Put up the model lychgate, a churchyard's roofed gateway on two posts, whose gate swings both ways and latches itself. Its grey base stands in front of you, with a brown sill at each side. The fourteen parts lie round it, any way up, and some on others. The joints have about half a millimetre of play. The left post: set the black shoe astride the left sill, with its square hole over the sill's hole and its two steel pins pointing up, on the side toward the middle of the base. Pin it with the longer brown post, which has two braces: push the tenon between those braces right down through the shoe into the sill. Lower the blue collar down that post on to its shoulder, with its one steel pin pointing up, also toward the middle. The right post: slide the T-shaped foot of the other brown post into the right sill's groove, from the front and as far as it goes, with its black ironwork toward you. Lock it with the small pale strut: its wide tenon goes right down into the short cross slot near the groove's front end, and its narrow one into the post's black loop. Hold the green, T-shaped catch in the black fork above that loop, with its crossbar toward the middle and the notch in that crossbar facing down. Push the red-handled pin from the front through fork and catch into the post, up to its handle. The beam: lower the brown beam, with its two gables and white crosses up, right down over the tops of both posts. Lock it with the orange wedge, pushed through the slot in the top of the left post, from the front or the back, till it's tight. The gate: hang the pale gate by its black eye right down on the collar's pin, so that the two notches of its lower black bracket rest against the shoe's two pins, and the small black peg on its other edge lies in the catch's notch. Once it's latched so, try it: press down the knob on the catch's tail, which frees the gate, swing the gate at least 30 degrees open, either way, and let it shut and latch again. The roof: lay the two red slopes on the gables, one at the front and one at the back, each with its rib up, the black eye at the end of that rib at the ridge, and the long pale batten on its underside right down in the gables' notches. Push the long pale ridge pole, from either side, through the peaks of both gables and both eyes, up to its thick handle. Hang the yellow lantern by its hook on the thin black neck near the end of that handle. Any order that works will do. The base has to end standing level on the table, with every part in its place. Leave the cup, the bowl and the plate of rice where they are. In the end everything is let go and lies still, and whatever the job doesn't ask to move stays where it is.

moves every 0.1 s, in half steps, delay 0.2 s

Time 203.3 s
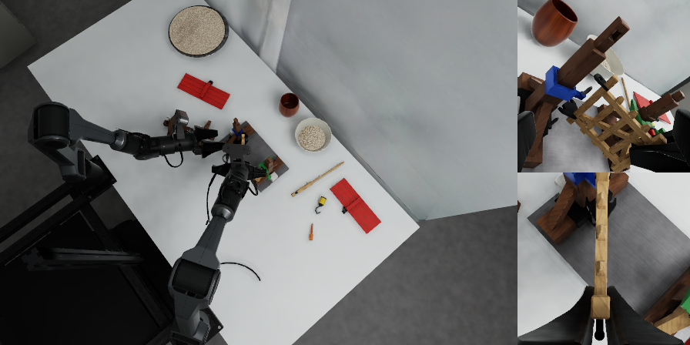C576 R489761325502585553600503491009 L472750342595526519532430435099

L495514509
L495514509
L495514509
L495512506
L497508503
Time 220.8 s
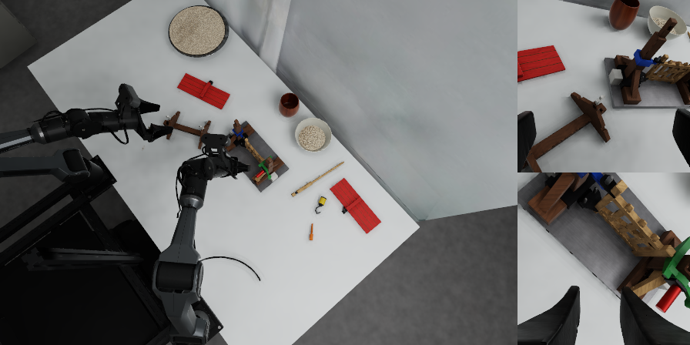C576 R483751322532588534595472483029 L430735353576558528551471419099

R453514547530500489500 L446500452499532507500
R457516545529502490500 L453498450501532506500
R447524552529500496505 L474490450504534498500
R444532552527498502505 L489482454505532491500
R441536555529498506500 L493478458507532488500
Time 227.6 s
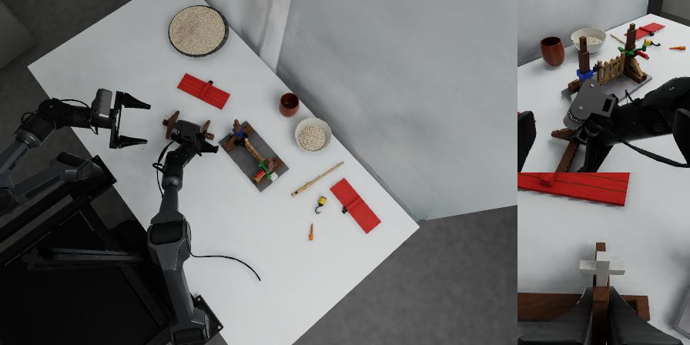C576 R454776359524566571595500468008 L423723343592538500499501400099

R509412479501510498493
R512416473500512500493
R516420469499512502493
R517420464497512503493
R512446471497508503493
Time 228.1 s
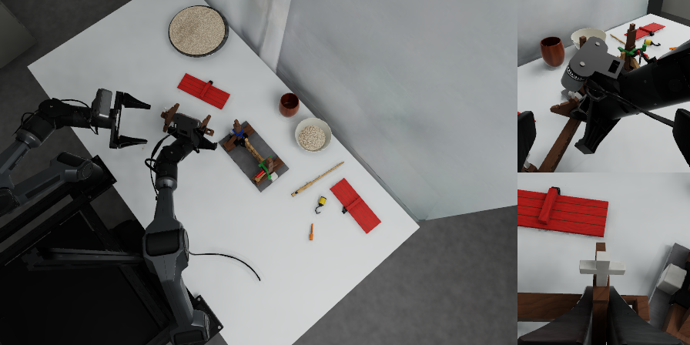C576 R457759356530565570592499462008 L423723343592538500499501400099

R515450466496510505493
R522448461496510505493
R527438455493512505493
R521450465496510505493
R535440451495514509493 L516478474497502510500
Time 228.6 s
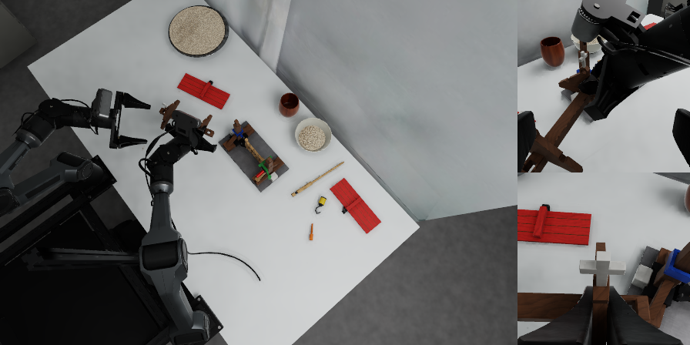C576 R460746350533567567589501455008 L423723343592538500499501400099

R548422439495518512493 L535454449494504523500
R558420434494520513493 L551446464496496520500
R561430436495520512493 L559448495502482510500
R557444444495518512493 L565454515509476502500
R542464462496512507493 L550468518507480501500
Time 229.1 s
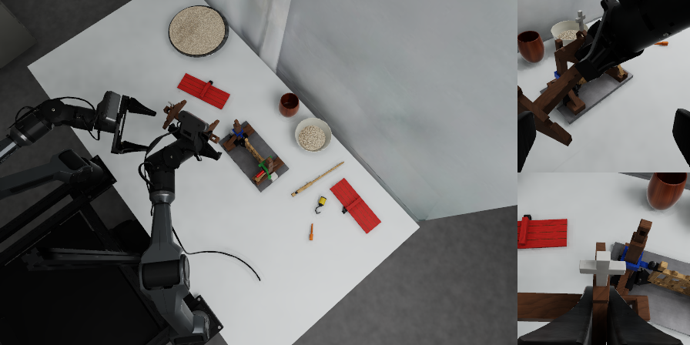C576 R467731339535571561584506446008 L429716336588546495496497400099

R549470466499512504493 L559482523505482494500
R559472466502516504493 L571492520506484489500
R574472461502520504493 L587492520508482484500
R557482469500514503493 L566488518507484485500
R561496473501514498493 L564498511506488484500
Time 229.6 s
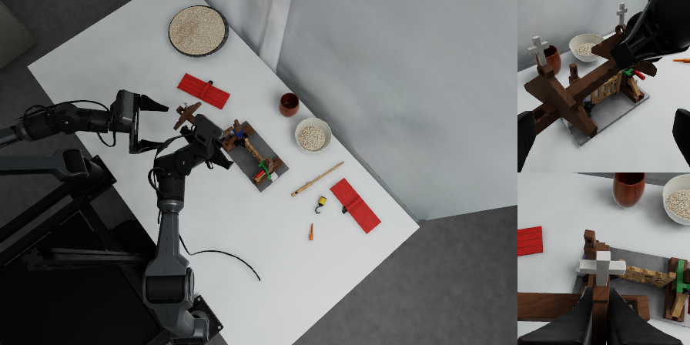C576 R478723331537574556577509437008 L442712337589545506507499400099

R570508478501516496493 L570512504507492482500
R582512480502518491493 L579522498507494480500
R588516488503518487493 L570538494506496484500
R580520494504514485493 L559542489503498484500
R568524499504510485493 L547538487503502487500
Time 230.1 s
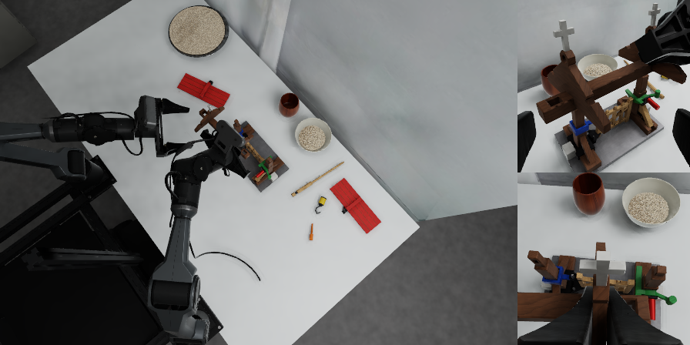C576 R492723326545574551569507428008 L456716337592536514515500401099

R553526502503506490493 L536530488505502488500
R540526505502504491493 L527524489505502491500
R533524504502502491493 L519520490505504494500
R526524506501500493493 L515520492504504495500
R522522505501500493493 L512516492504504495500
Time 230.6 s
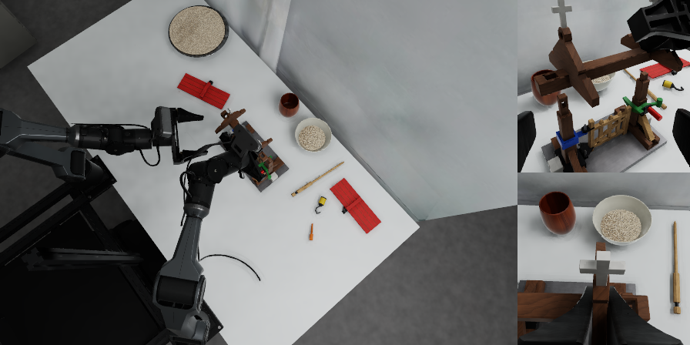C576 R504726325553569549565504424008 L464724335594530514515499401099

R520520504499500494493 L512516492504504495500
R519520503499500494493 L509514492504502495500
R520518504 L509514492504502495500
R520520504499500494493 L509514492504502495500
R513516503 L508508496
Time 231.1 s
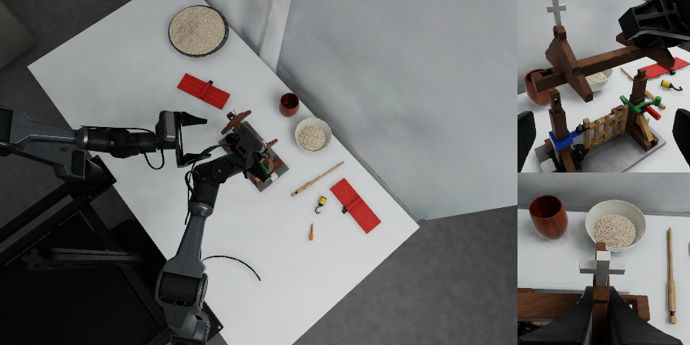C576 R507729325556567549565501424008 L466727334595529513514498401099

R509512502 L505504497
R506510502 L504502498
R504508501
R504508501
R504508501
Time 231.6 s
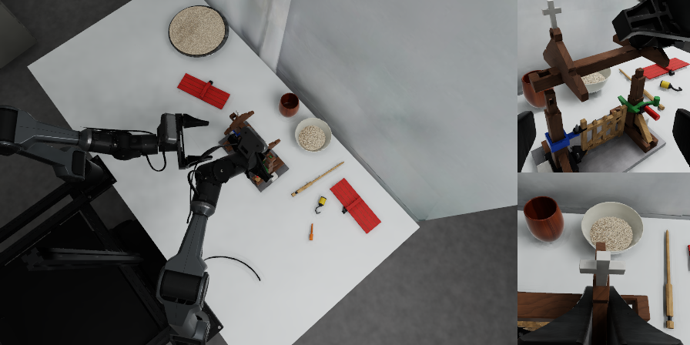C576 R509730326557566549565500424008 L467729333595527513514499401099

R504506501
R502504501
hold
hold
hold
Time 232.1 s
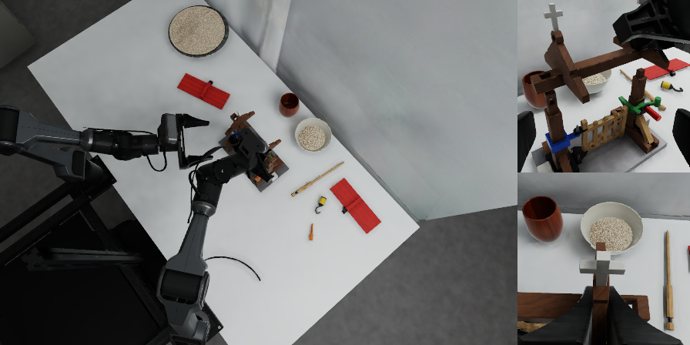C576 R510731326557566549565500424008 L467729334595527513514499401099

R500506500
R500508500
R499510502
R499512502
R500508500
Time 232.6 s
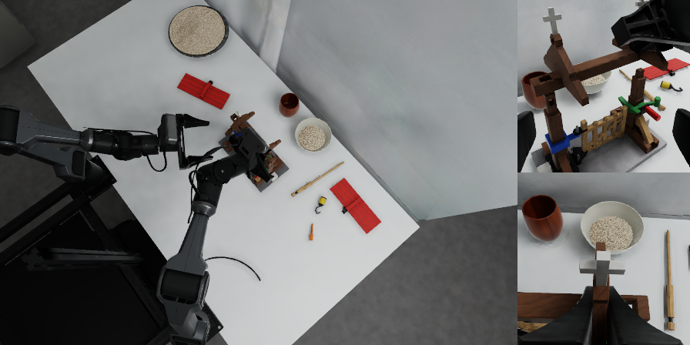C576 R510732326557566549565500424008 L467729333596527513514500401099

hold
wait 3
R500502500
R500504500
R500508500
R500510500
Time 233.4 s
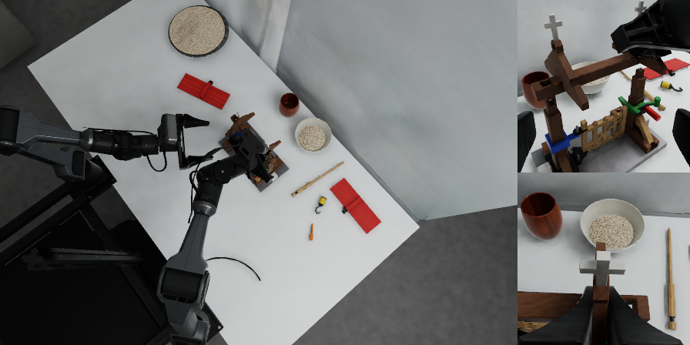C576 R510733326557566549565500424008 L467729333596527513514500401099

R498510499
R500512497
R500510497
R500508497
R498506499
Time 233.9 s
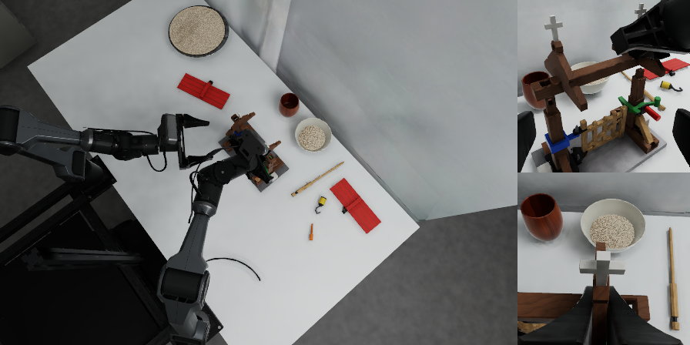C576 R510734326558565549564501423008 L467729333596527513514500401099

R500504500
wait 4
R497504500500500500493
R495508503
R493510505
R493512505
R493510505502504501493
R492508506
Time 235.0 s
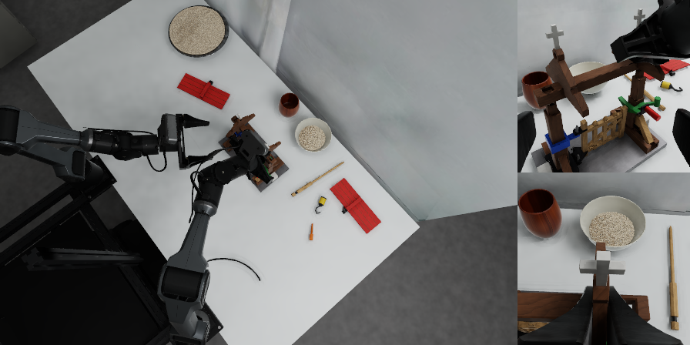C576 R510736326558566549565500424008 L467729333596527513514500401099

R492506504
R492504504
R493500502
R493500502
R493500502
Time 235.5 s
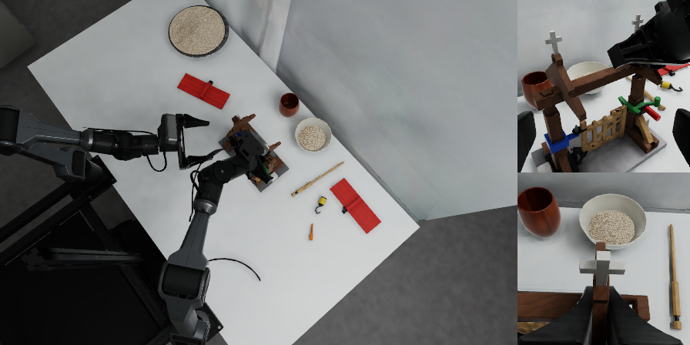C576 R510738326558565548564500423008 L467729333596527513514500401099

R493500502
R493500502
R496498502
hold
hold
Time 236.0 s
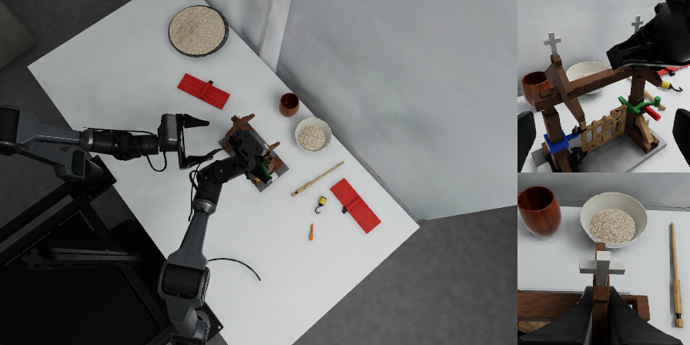C576 R509738326558566548563500423008 L467729333596527513514500401099

hold
R502500501
R502504501
R503506500
R503508500
R503512500
R503514500
R503512500
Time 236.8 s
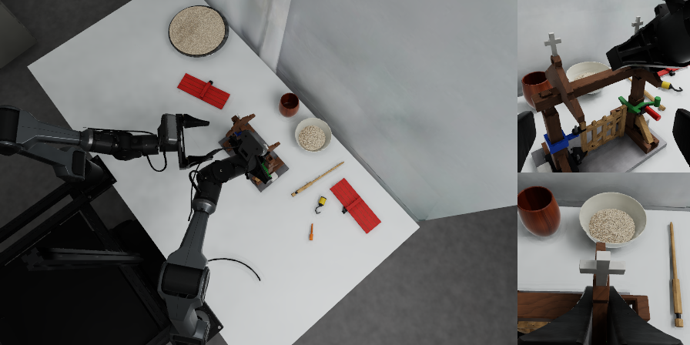C576 R509738326559565548563500422008 L467729333596527513514500401099

R503510500
R503510500
R504506498
R504506498
R504504498
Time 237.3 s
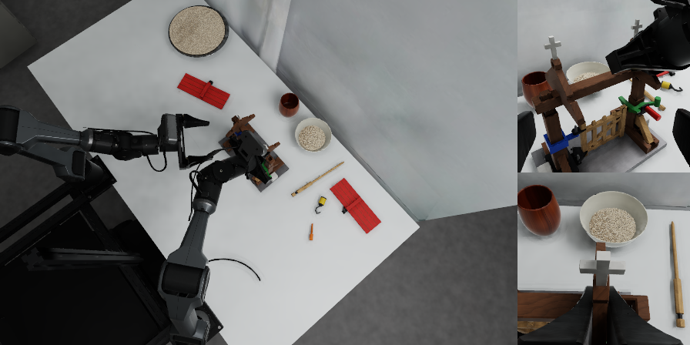C576 R509739327559565548563500423008 L467729333596527513514500401099

R501502498
hold
hold
hold
hold
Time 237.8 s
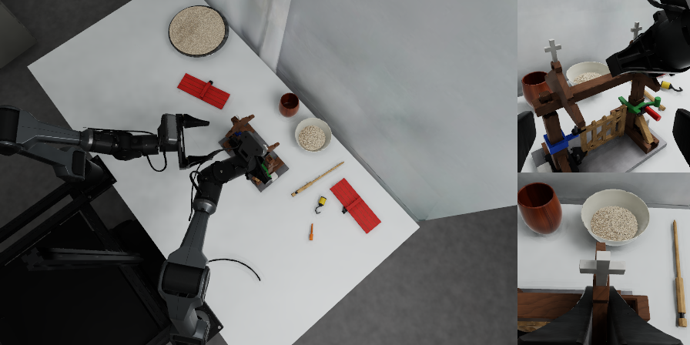C576 R509740327558565549564501423008 L467729333596527513514500401099

R500502500
R500506500
R500510500
R498512499
R497512500
R497514500
R500512500
R500508500
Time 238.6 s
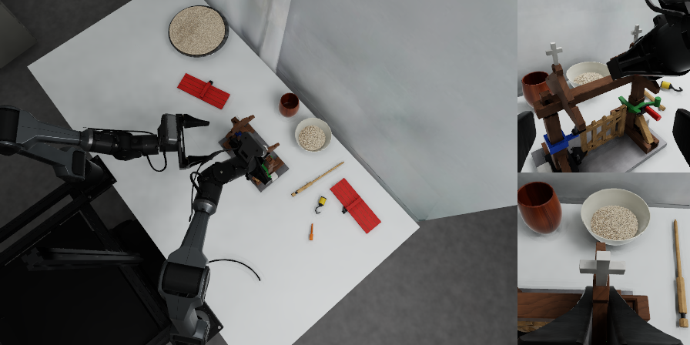C576 R509741327558565549564501423008 L467729333596527513514500401099

R500506500
R498506499
R500508500
R501506498
R501506498
R498506499
R498506499
R500506500
R501506498
R501504498
R500504500
R498504499
R498504499
R500504500
R501504498
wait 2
R498504499500502500517 L483496517493494512500
R498504499500502500517 L465494533488486524500
R494496495500500500512 L456472547477486528500
R487490494 L455450554470486524500
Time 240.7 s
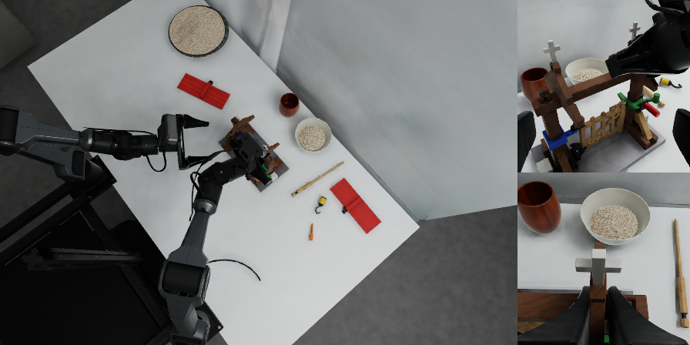C576 R509742327559565549563501422017 L466730334594531513515499401099

R479480485 L462436555467490517500
R470470477 L468430554469494513500
R466466475 L474434546474498507500
R466456475 L479438550476500504500
R471446473 L480444559477498502500
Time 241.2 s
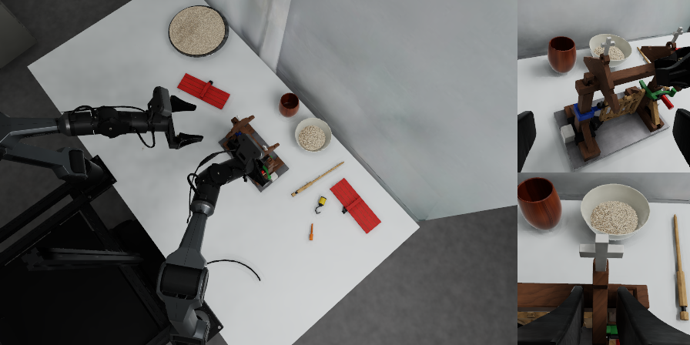C576 R506742325558566548563501422023 L459721346587548515526482405099

R476438472505498497500 L481450560479498503500
R498444459502492491500 L482474566479500506500
R516452446500484487500 L482496571477502509500
R523458444500480484500 L483506567477504509500
R549460450503478481500 L488524555476508506500
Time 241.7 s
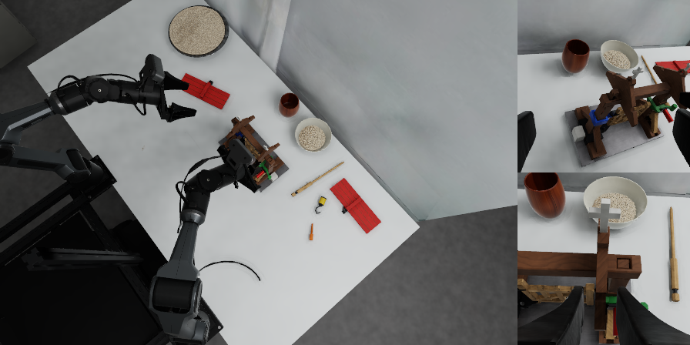C576 R501738319557567548565499424023 L455713360585552510530469410099

R566462458504478480500 L492538548475512505500
R573466462504478477500 L494546542476514504500
R575470463504478477500 L497548529477516499500
R575474463502478478500 L502548517478518495500
R576476462502476478500 L504548508478518492500
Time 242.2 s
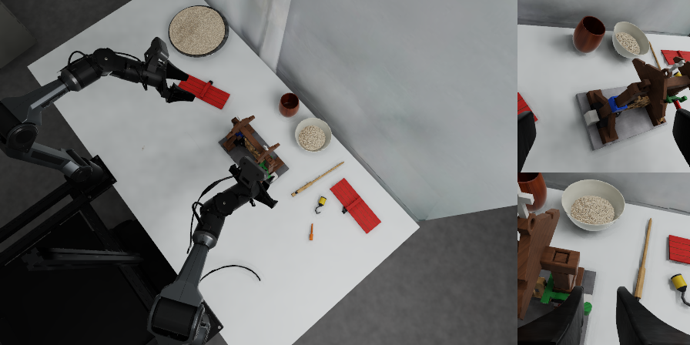C576 R512738308556564553573491433023 L452722372581559498530455416099

R571482458503476481507 L506544499478518489500
R566488456501474483507 L506540492481516489500
R562492453500474482500 L507538488482516487500
R540482471502480486500 L506522489488512490500
R535486467502480486500 L504504493492508491500
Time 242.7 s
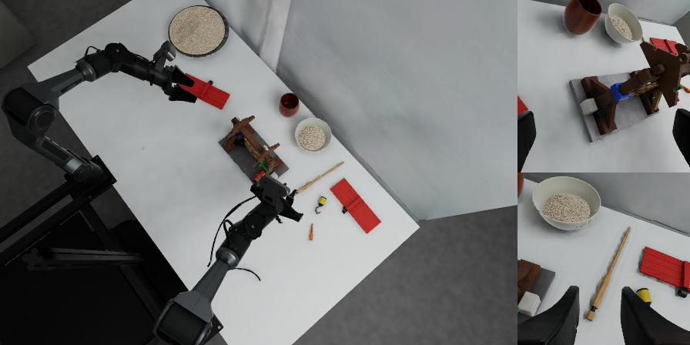C576 R528742298553561559581484444030 L453733375582555483522443421099

R536496460502478488500 L501492493495504493500
R542508449499474489500 L499488494497502495500
R531500463499480492500 L499490494498502496500
R524508462499480494506 L499490494498502496500
R521514455501478496506 L498490496
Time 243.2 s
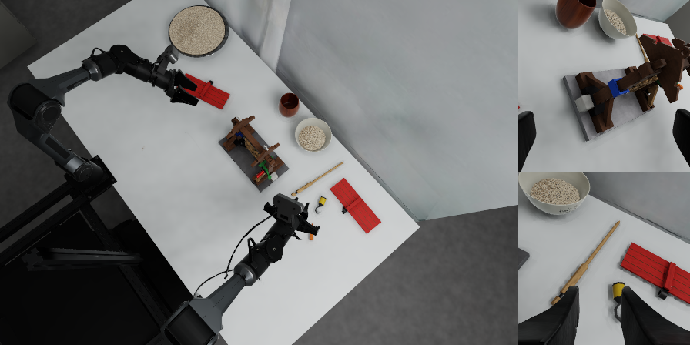C576 R536746289547560565587480454030 L454736374582553478518440423099

R523524444501474498500 L500492497
R518512460501480496500 L498494499
R512514461504480498500 L500496500
R510520454504478501500
R512528442507474504500
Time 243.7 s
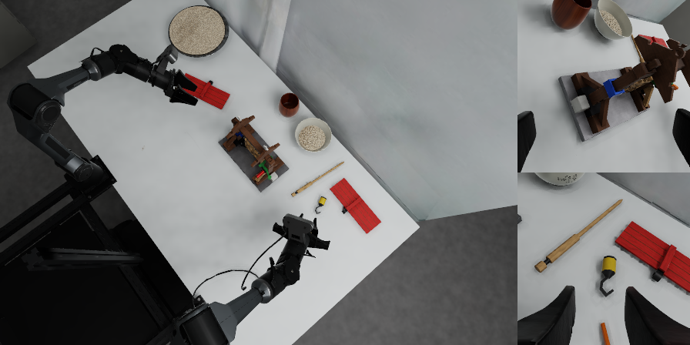C576 R541754279537562569592482466036 L454736373583551477517438423099

R510534438512472505500
R506536440516470506500
R506530445519474505500
R512530458522476502500
R517528470523480498500
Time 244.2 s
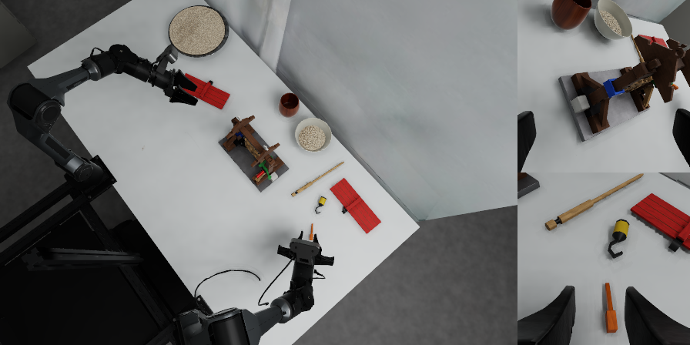C576 R542765267520560578598494479036 L454736373583551477517438423099

R519524480521482497500
R517514486518486494500
R516506493514490493500
R517502498510492491500
R517500501509494489500
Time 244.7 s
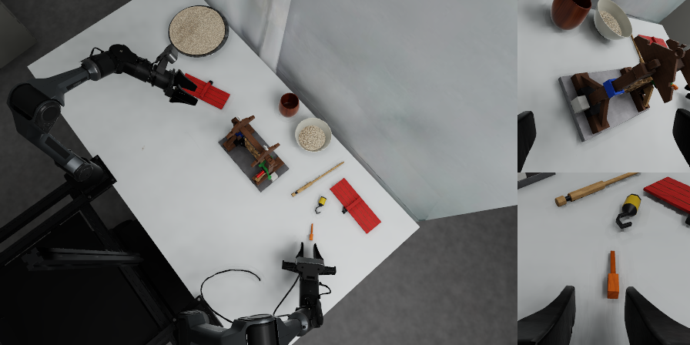C576 R543776261508550586599503489036 L454736373583551477517438423099

R517496501508494491500
R520494501508496491500
R520492501508498491500
R520492501508498491500
R520490501508498491500
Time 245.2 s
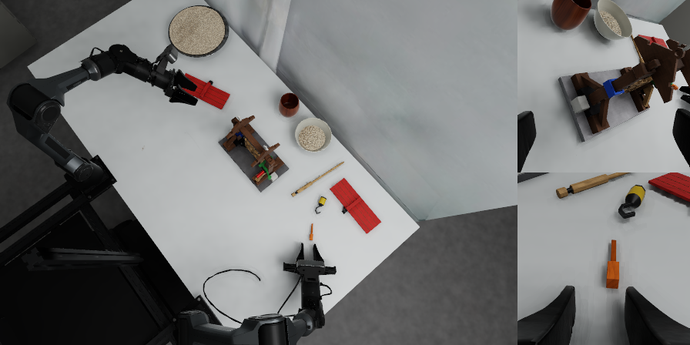C576 R544780261505547588600504492036 L454735373583551477517438423099

R520484501506498489500
R518480500505498491500
R517476501503500490500
R516476500503500490500
R513476500503500490500
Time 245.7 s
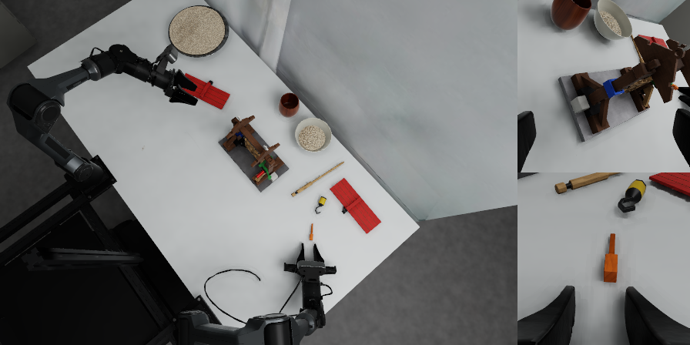C576 R544783261504545589600505493036 L454735373583551477517438423099

R514476502503500490500
R513478500504500493500
R510482501502500494500
R508488499
R503494500
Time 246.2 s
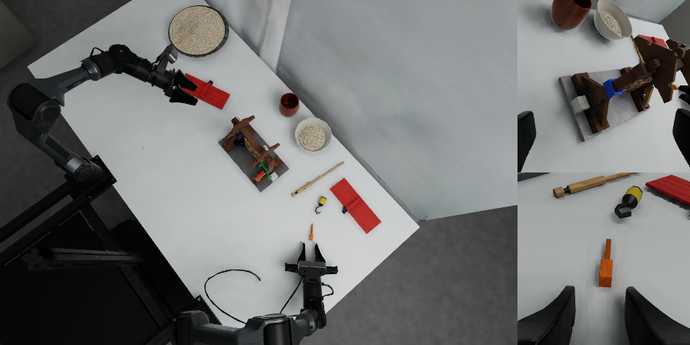C576 R545781261505544590600502493036 L454735373583551477517438423099

hold
hold
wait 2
R498506512493508499500
R498508522488516498500
R496512520487516500500
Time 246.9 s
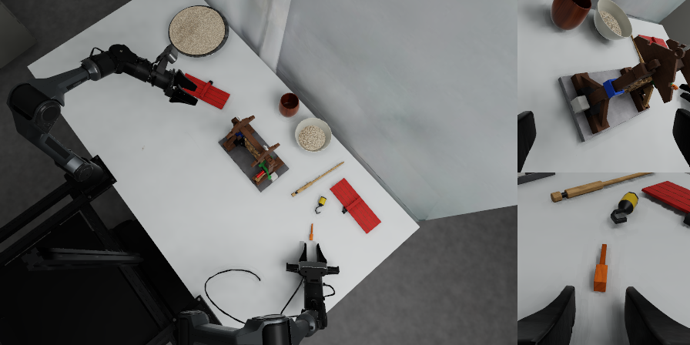C576 R546779261507543590600500492036 L454735373583551477517438423099

R495518519492508501500
R497518516493502502500
R497516510
R497518510
R498520514
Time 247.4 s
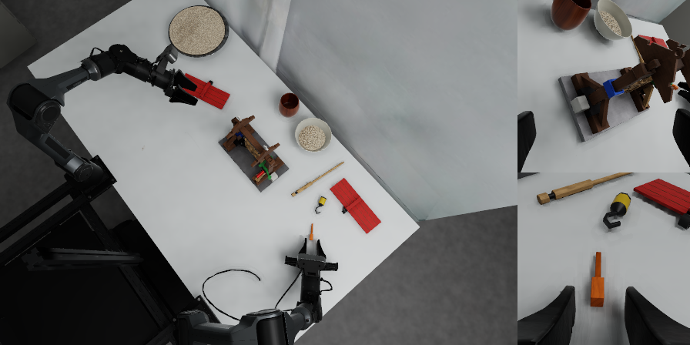C576 R547780264513547587599498486036 L454735373583551477517438423099

R498520514
R498520514
R500520513
R498518509
R499516504
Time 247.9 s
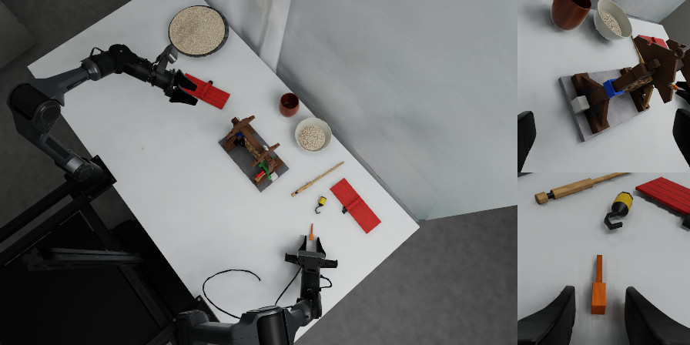C576 R547781266513547587599499486036 L454735373583551477517438423099

R497516503
R496516502
R496516502
R497516500
R497512500
R499506502
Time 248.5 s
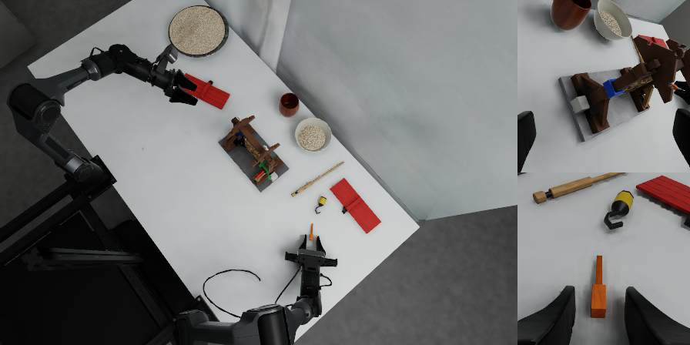C576 R547782267513548587599499486036 L454735373583551477517438423099

hold
hold
hold
hold
R500500500500500500464
R500500500500500500464
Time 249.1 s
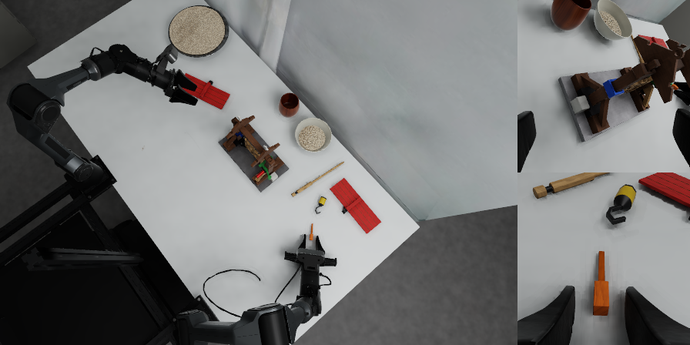C576 R547783267513549586599499486036 L454735373583551477517438423099

R500500500500500500480
R500500500500500500491
R500500500500500500491
R500500500500500500491
R500502500
R500500500
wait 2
R501492498
R503482497
R503460497
R501440498
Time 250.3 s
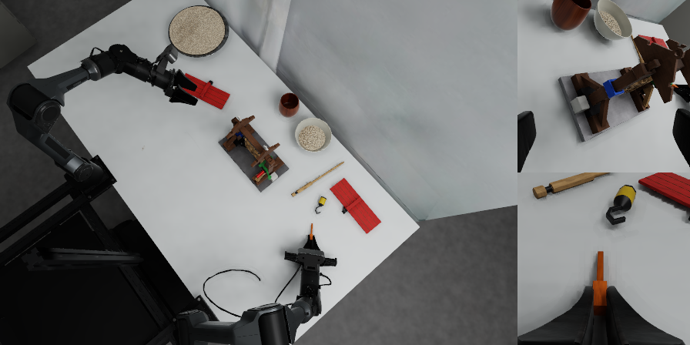C576 R547783267513549586599499486009 L454735373583551477517438423099

R502414520502502494492
R501400540503504490492
R497390560503506487492
R494388570503508487492
R490388578502510486492
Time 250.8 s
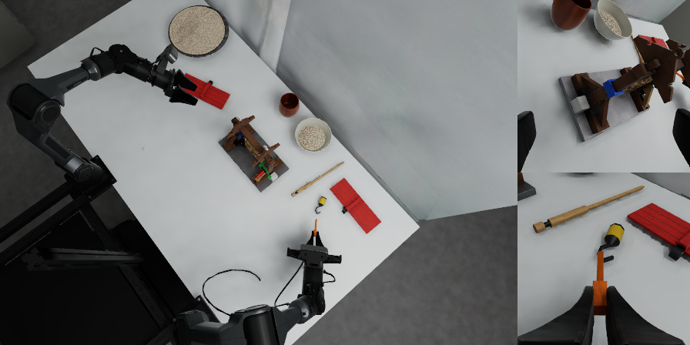C576 R548769271516548586599494485009 L454735373583551477517438423099

R489390582501512483492
R485390587501514483492
R484388588503516481492
R478388586504518483492
R472390586503518484492
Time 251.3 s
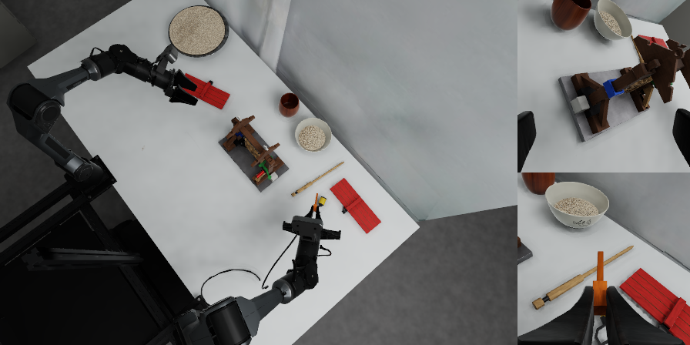C576 R545748289526545585596482480009 L454735373583551477517438423099

R462392586503520487492
R455394582505522488492
R443398578506524492492
R436400571508526494492
R434416557507524498492
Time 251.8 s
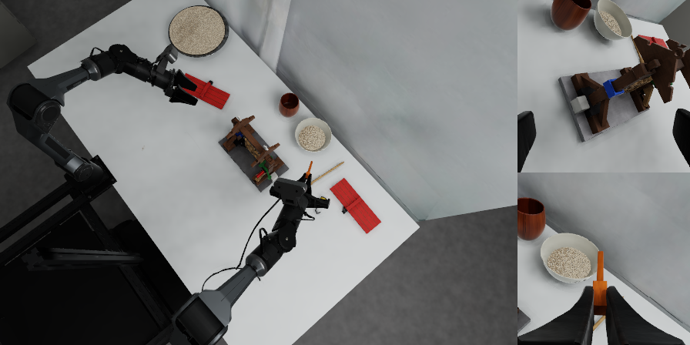C576 R537728308540541582591471470009 L454735373583551477517438423099

R437430544506522499492
R442440535507522501492
R462456521504516501492
R459458515506518502492
R445462519503516503492
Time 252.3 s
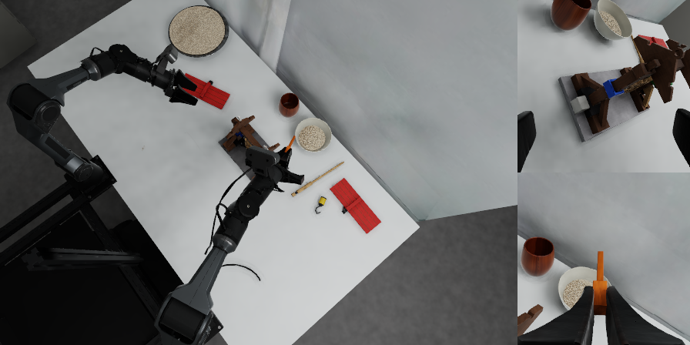C576 R522715321552539576586471457009 L454735373583551477517438423099

R435462522506520505492
R452470514505516504492
R449482512503516505492
R440488513502518507492
R430492515504522508492
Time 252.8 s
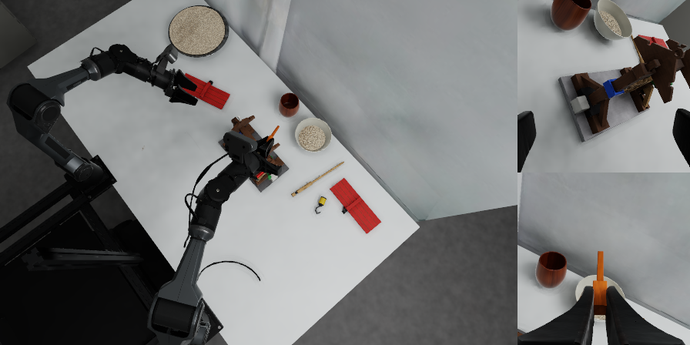C576 R510709326558538572582473449009 L454735373583551477517438423099

R447492511503516505492
R447500508503516505492
R441506508505518507492
R431510511505522509492
R450506507503516505492
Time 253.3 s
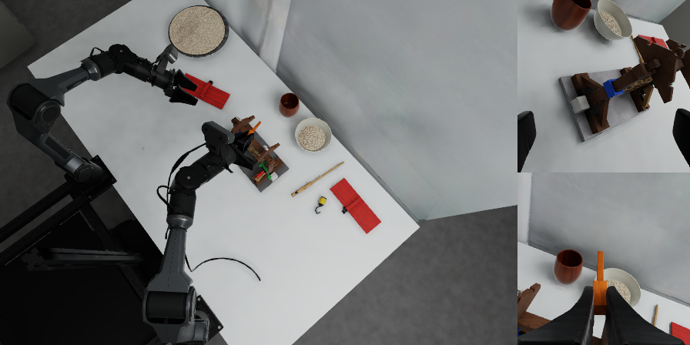C576 R497709329563541566577477440009 L454735373583551477517438423099

R454516508505516504492
R453526513509518505492
R448536516511520506492
R460522514509514502492
R470528517510512501492
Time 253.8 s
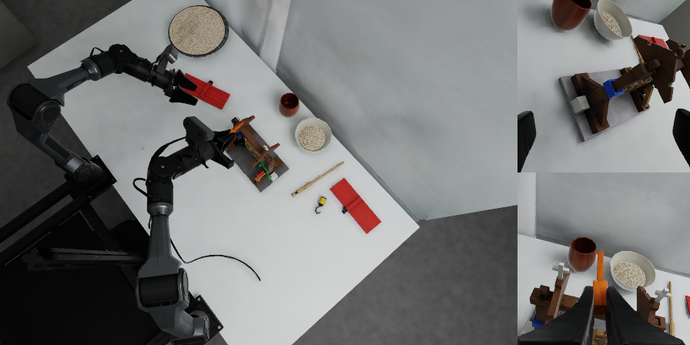C576 R484715332568543559571483432009 L454735373583551477517438423099

R476536522512512502492
R477548528514512502492
R483556530513510503492
R487550528513508503492
R495540525512506502492
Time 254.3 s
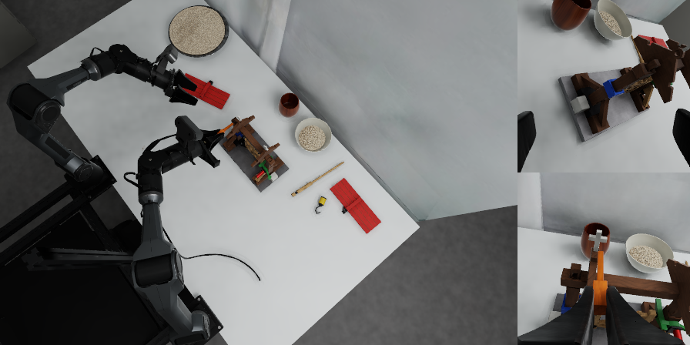C576 R476727337570543556566489426009 L454735373583551477517438423099

R499526520510504501492
R502516517510502501492
R502510517510500501492
R503508515508498499492
R504506514508498499491
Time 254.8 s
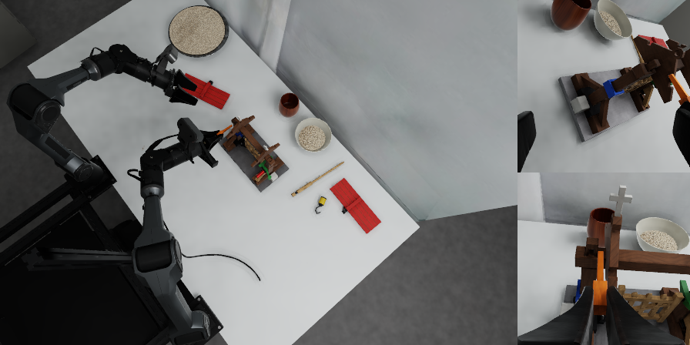C576 R474738341571543555563494423009 L454735373583551477517438423099

R503504513506498499491
R504506511
R505508509504500498492
R505504509
R506496508
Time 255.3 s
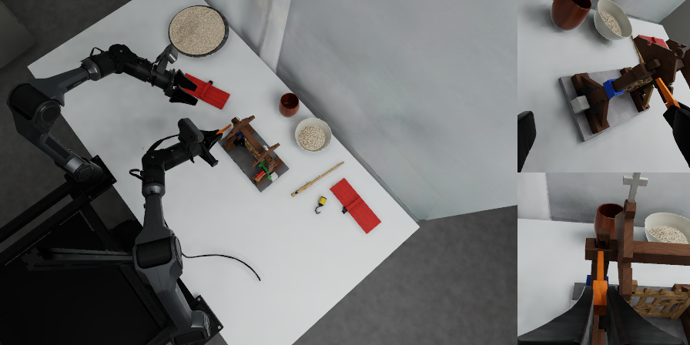C576 R473741343570543557564497423009 L454735373583551477517438423099

R508490506
R506486505
R506486505
R506486505
R506486505
